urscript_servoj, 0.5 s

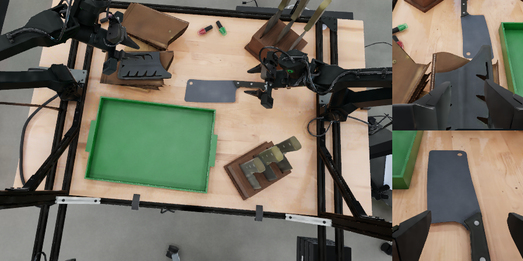R joints -17 65 17 11 -10 -9, 68 -159 82, 9 80 -59, 100 -8 4, 67. L joints 38 51 41 -37 26 27, 92 210 184, 2 -76 -65, -100 -1 -2, 28. Camera -298 0 967, 20 1 -98, 8 -100 1
servoj([-0.2940, 1.1308, 0.3019, 0.1999, -0.1672, -0.1499]) # right
rq_move(42) # right
servoj([0.6675, 0.8843, 0.7113, -0.6400, 0.4534, 0.4676]) # left
rq_move(166) # left

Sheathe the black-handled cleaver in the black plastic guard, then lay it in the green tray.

servoj([-0.3182, 1.2016, 0.3229, 0.2131, -0.1868, -0.1578]) # right
rq_move(44) # right
servoj([0.7008, 0.9358, 0.7501, -0.6738, 0.4947, 0.5301]) # left
